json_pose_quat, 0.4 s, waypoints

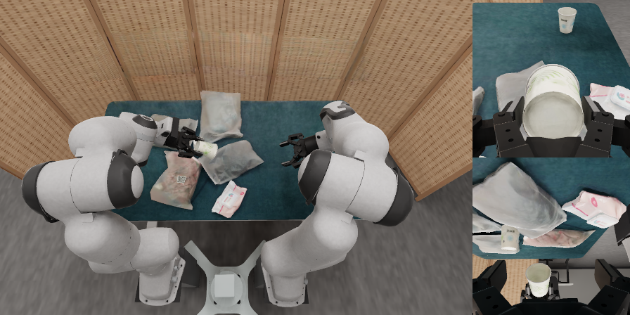R 407 -243 210, -2 83 -56, -100 -2 0, 85. L 437 106 211, 1 -83 -55, -100 -1 1, 56. Camera -119 -43 1141, 48 0 -88, 1 -100 1
{"right": {"position": [0.407, -0.243, 0.210], "rotation": [0.328, -0.631, 0.617, 0.336], "gripper": 0.085}, "left": {"position": [0.437, 0.106, 0.211], "rotation": [0.335, 0.629, -0.617, 0.334], "gripper": 0.056}}

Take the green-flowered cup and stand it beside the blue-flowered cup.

{"right": {"position": [0.420, -0.187, 0.209], "rotation": [0.427, -0.565, 0.557, 0.433]}, "left": {"position": [0.431, 0.015, 0.211], "rotation": [0.436, 0.559, -0.549, 0.442]}}
